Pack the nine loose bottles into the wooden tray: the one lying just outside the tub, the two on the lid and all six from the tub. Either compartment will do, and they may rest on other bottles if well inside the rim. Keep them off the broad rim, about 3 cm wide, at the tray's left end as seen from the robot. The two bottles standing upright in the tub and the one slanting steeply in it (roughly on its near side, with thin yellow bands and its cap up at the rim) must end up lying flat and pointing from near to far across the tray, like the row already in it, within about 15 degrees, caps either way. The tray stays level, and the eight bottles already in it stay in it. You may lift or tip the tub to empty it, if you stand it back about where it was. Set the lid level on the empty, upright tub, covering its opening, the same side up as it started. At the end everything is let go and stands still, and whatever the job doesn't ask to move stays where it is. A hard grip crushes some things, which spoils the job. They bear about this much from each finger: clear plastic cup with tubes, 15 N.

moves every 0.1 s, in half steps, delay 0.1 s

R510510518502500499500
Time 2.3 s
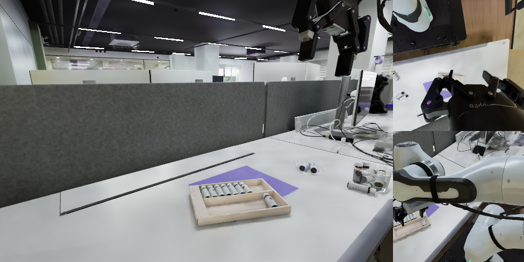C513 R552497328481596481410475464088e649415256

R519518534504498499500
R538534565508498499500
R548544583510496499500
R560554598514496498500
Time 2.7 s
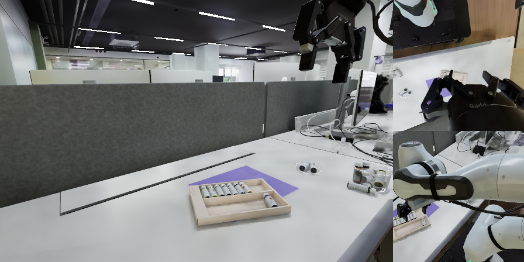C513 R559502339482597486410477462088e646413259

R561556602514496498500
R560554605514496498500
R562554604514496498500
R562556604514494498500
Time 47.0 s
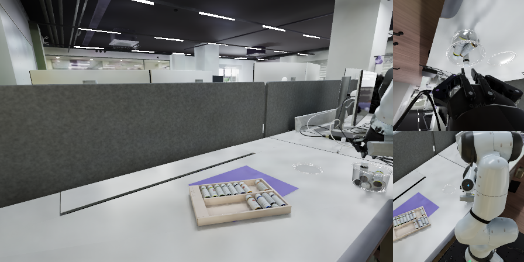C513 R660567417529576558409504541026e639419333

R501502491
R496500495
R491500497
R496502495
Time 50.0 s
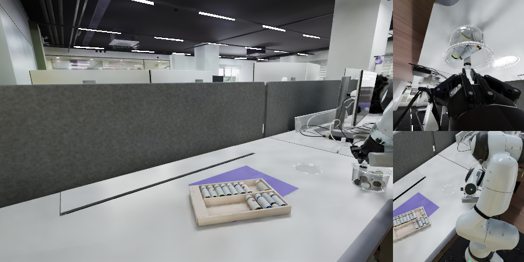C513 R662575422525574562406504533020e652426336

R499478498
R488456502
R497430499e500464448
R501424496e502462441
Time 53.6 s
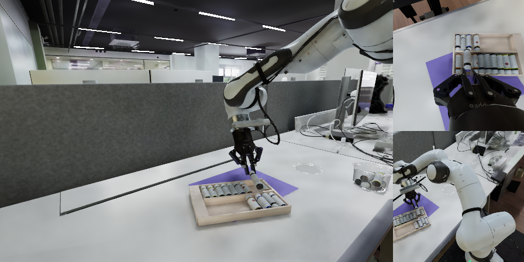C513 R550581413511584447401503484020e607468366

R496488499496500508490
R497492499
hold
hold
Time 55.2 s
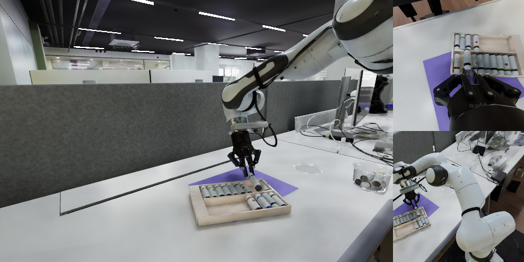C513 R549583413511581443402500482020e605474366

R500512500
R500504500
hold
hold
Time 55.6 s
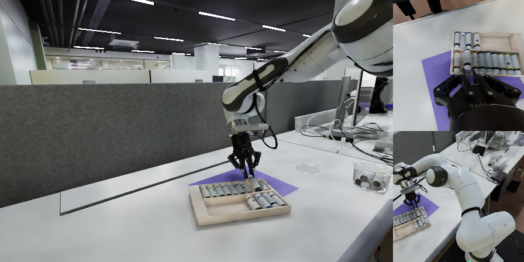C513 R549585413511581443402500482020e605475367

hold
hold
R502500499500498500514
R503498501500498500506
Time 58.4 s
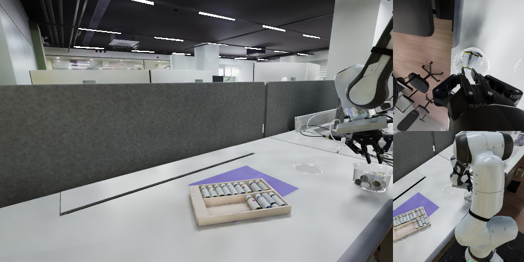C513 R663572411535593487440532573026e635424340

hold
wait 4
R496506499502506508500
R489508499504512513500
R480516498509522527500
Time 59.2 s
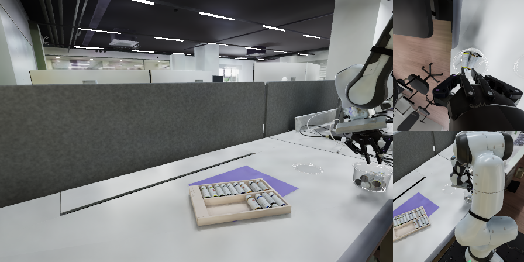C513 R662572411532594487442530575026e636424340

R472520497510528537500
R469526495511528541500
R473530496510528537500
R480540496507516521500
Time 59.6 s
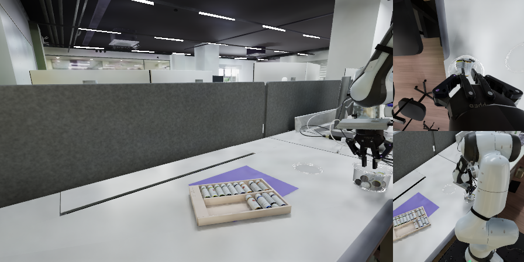C513 R656577410503600491455510589026e643425340

R489546497503506510500
R494538500
R501526502
R505510503
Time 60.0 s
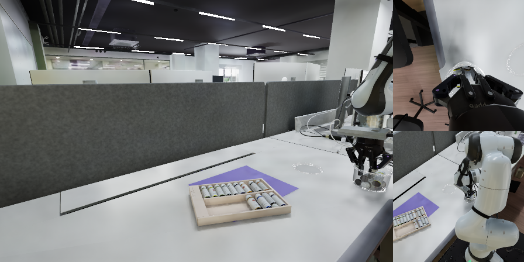C513 R654585409498600492457507590026e647429342

hold
hold
hold
hold
hold
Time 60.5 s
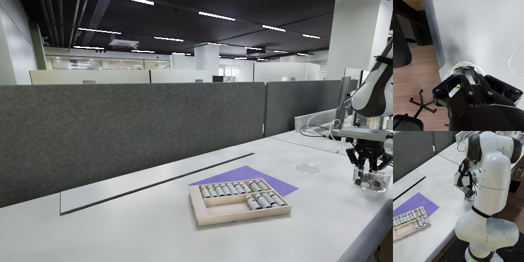C513 R655586410499600492457507590026e647430343

hold
hold
R500502500500500500473
R500504500500500500473
R500502500500500500477
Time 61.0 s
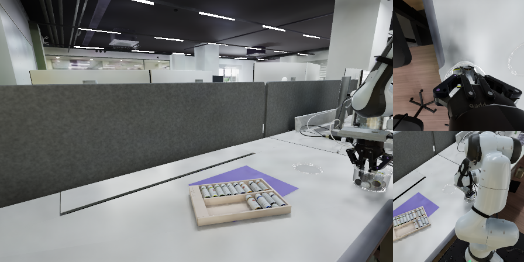C513 R655586410499600492457507590022e647429342

R500502500500500500477
R500502500500500500477
R500500500
R499480503
R496458506
R482430504501496502490
R470418497499494503490
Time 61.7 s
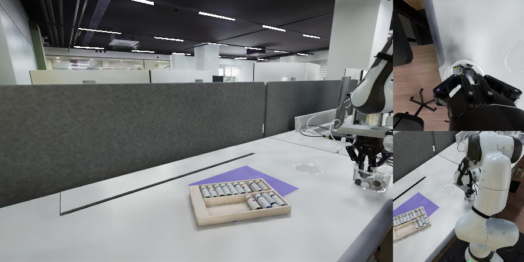C513 R654579411499600493456506590022e645426340

R430444479499482503490
R396472465499470503490
R370500456501464504490
R377502458501462502490
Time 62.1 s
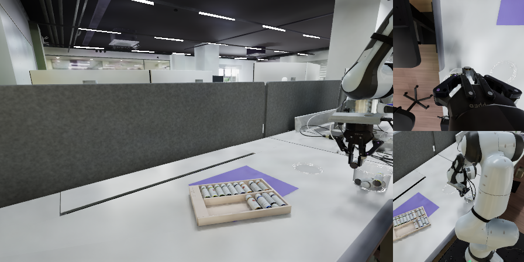C513 R634572406499600492440506580022e639420334

R383504458501462502490
R379504458501464502490
R379504458501464502490e449492493
R379504458501462502490e448494496
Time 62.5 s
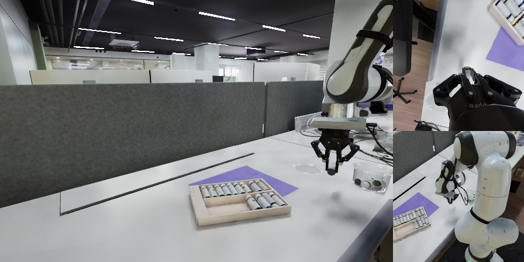C513 R609574397500600492420505560022e630418333

R377504460501462502490
R379504458501464502490
R382506461501464502490
R377508460501464502490
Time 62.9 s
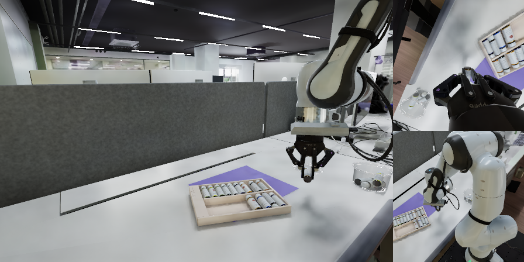C513 R583575388500600492406503535022e621419334

R378508462501462502490
R379506464501462502490
R379506464501464502490
R380506462501464502490e442518509
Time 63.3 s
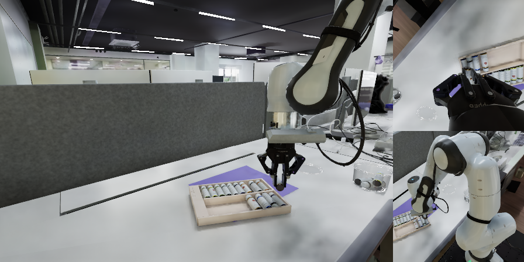C513 R557577380500600493400501507022e611422336

R389512465500466500490e442522509
R399516468500470500490
R436526483500480500490
R469534495500490500490
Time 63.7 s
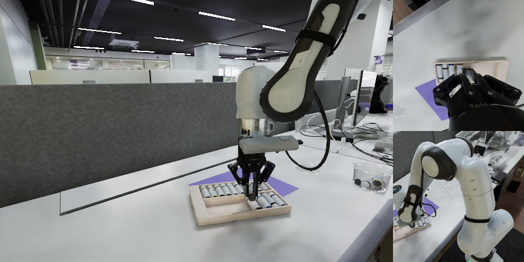C513 R536580373501600494401500485022e602426339

R494522502
R497504503
R501492502
R503494501
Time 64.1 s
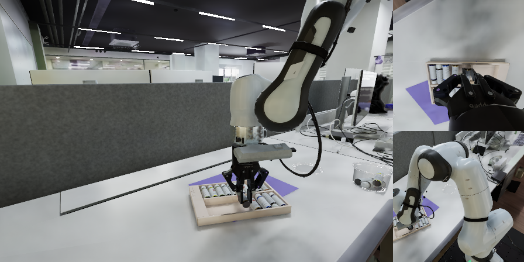C513 R535583373501600494401500484022e599430341

hold
hold
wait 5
R506504498
R510510497
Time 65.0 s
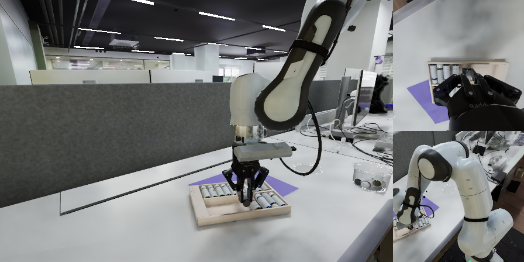C513 R535583373501600494401500484022e599429341

R508516499
R501520502
R499524503
R497526503
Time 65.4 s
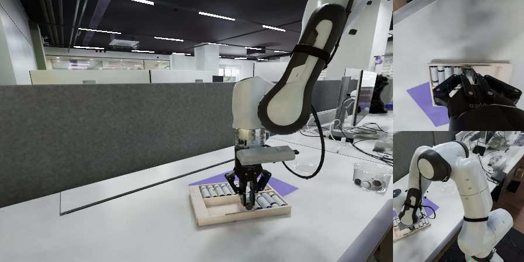C513 R536586372501600493401500484022e599431342

R501522504
R506520504
R504512505
R501506504
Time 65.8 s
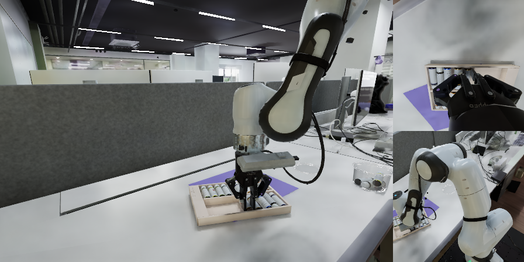C513 R537590373501600493401500484022e598433344

hold
hold
hold
R499500503500500500514
R498500501500500500509
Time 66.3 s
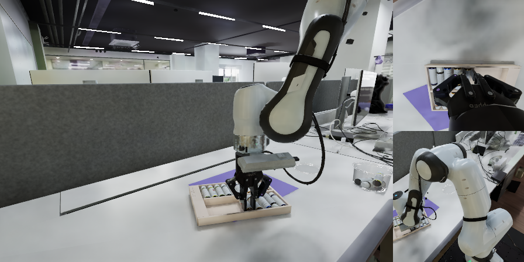C513 R537590373501600493401500484022e598432344

R498478501498500501509
R500456500
R531432511499508496500
R562426515502514493500
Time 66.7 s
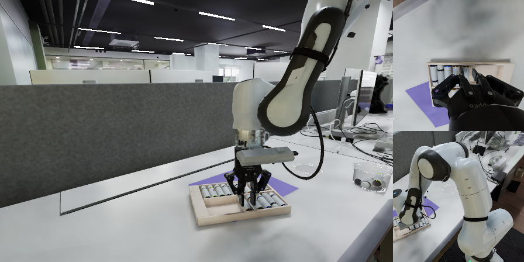C513 R538584374501600493401500485031e600430342

R599452524503522491500
R619478528503528489500
R629494533503530489500
R626490537505530490500
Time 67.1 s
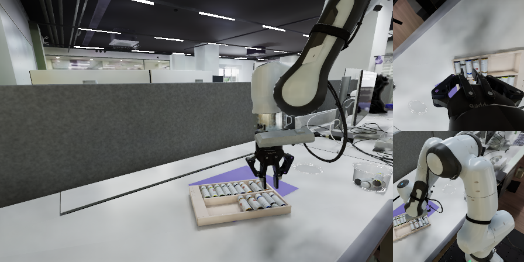C513 R562576381509599494401509506031e609420334

R623486535504530488500
R624488533504530488500
R626490537504530488500e517488486
R628488536504530488500e515490487
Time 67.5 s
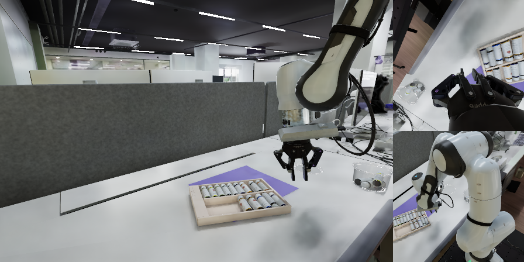C513 R588573389516599495406517529031e615417331

R623488533504530486500
R621488534504532486500
R624488537504530486500
R626488537504530488500
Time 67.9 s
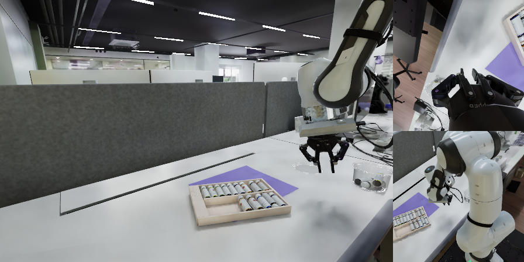C513 R611571396523597494416523548031e618416330

R626490537504530488500
R624492537504530488500
R624492539502530487500
R623490540502530487500
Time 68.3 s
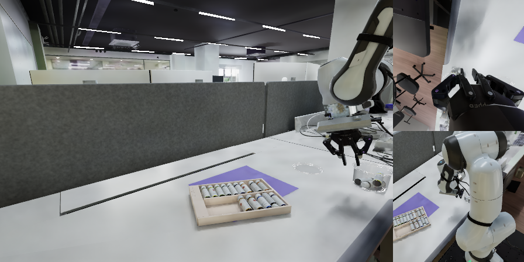C513 R640569404531595491434528569031e624418333

R613496537503528489500
R605502531503526489500
R568520520502516493500
R536530513501508496500
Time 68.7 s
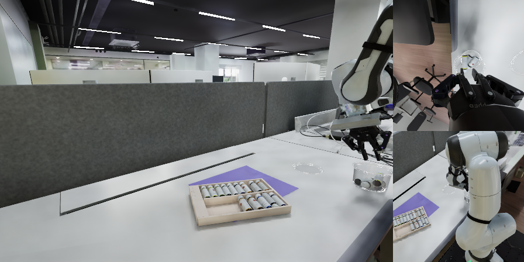C513 R662569411536592486449531580031e627422338

R508524504
R505506503
R500494500
R499498496
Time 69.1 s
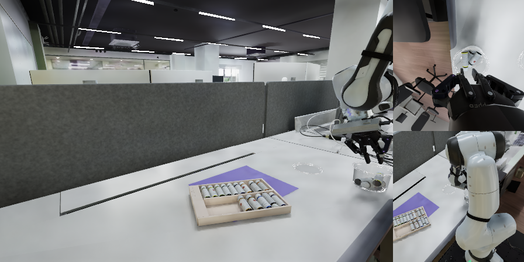C513 R663572412536592486451531581031e628424342

R499500496
hold
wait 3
R501510496498496507500
R501520491494492513500
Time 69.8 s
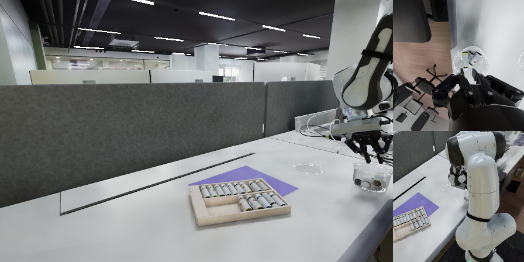C513 R663572411535592486449532580031e629425342

R504542488494488519500
R504556488494488519500
R506554492497494511500
R507542496
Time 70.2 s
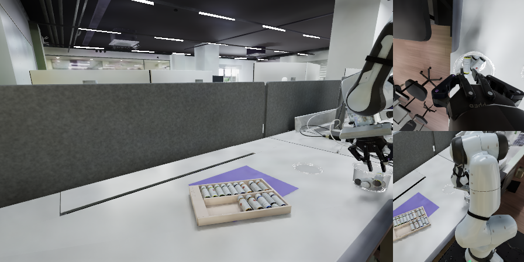C513 R664582408526595484440529575031e633428345

R504526501
R506522498
R505512503
R503504503
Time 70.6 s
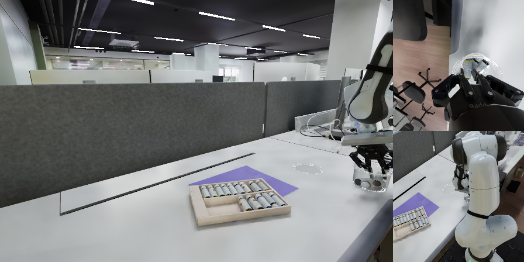C513 R665586407526595484440529575031e634431347

hold
hold
hold
R500502500500500500468
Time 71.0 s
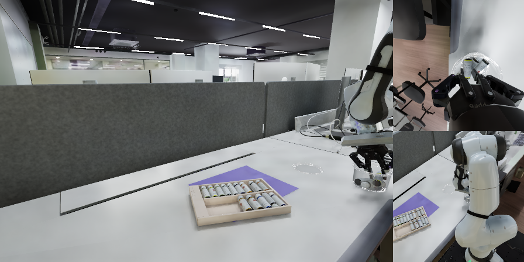C513 R665586408526595484440529575031e634431348

R502504499500500500468
R502504499500500500472
R500504500500500500477
R500504500500500500477
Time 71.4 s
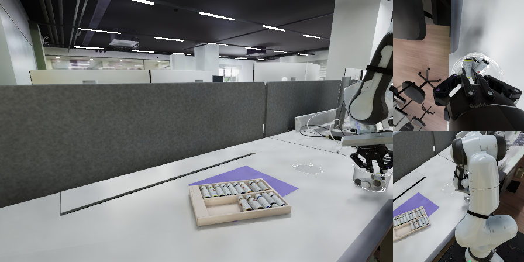C513 R665586408526595484440529575022e634430347

R500502500500500500477
R499480503
R496456506
R489426506
R482414504499498503490
R445430493499490504490
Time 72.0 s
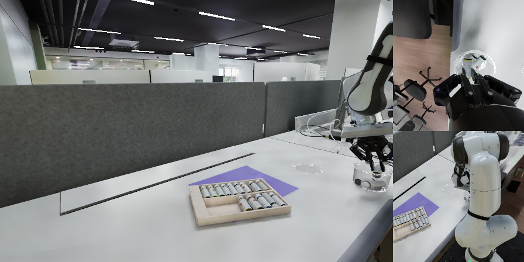C513 R664574409526595485440529575022e633425341

R411446485498482507490
R374478470499476509490
R367494468499474511490
R365508467499472511490
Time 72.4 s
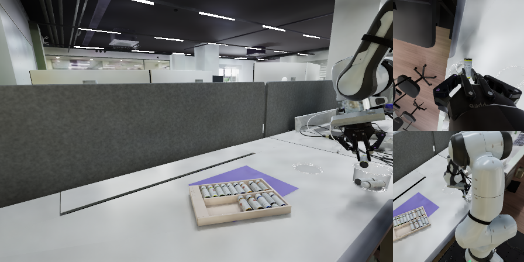C513 R645568406524596487429526565022e628418334

R365506468499472511490
R365502468499472511490
R365502467499472511490
R367504466499472511490
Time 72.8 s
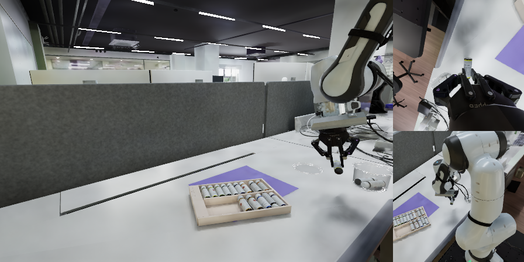C513 R617570399519598491415521548022e622417331

R365504468499472511490
R367504468497472511490
R367506468497472509490e456506500
R365506468499474509490e454510502
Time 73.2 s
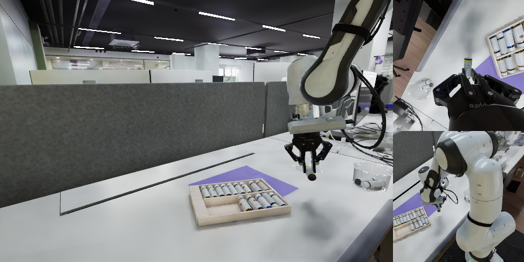C513 R585571392513599494404514526022e614417330

R362506472499474511490
R367506472499472511490
R369508473497472511490
R364506469499472509490
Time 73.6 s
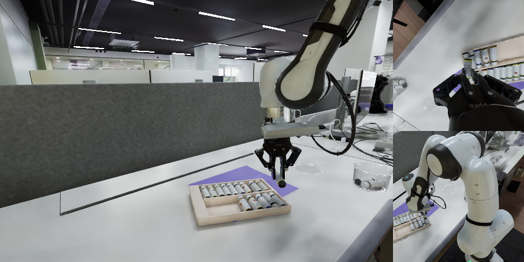C513 R557573385507600496400507505022e606420333

R364506469499472509490
R381520476498474507490
R394534480498478507490
R440546490499486504490e455540523
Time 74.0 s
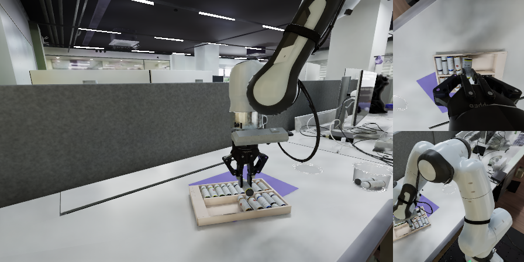C513 R531577379502600495401501487022e597426337

R472548497501494502490e465532516
R499526503
R497506503
R501492504
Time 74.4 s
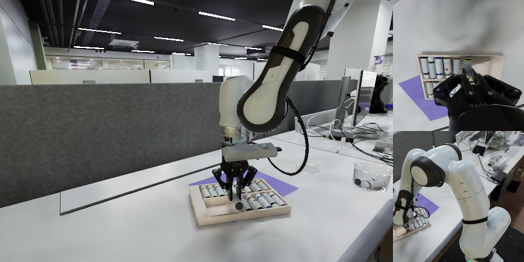C513 R528584379501600495401500484022e592432340

R500494500
R501496497
R500496500
hold
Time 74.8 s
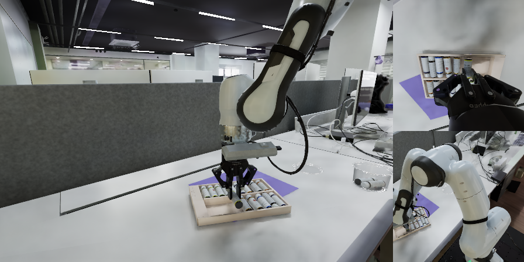C513 R528583379501600496401500484022e592432340

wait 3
R499508498
R499514498
R500522500
R497524505
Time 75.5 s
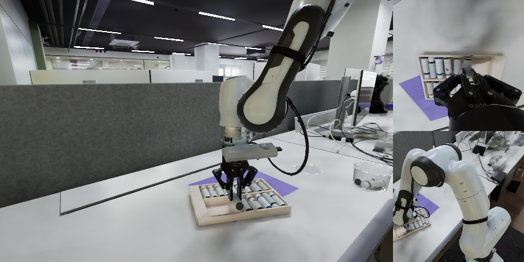C513 R528585378501600495401500484022e592433340

R499524504
R501522502
R508516504
R515512506
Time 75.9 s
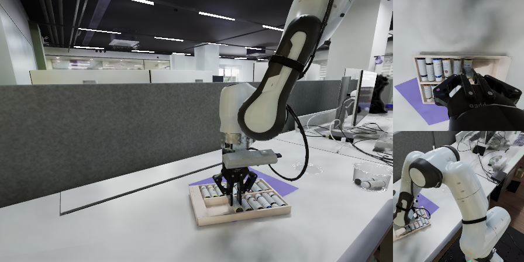C513 R529590378501600495401500484022e591435342

R510506505
R504504501
hold
hold
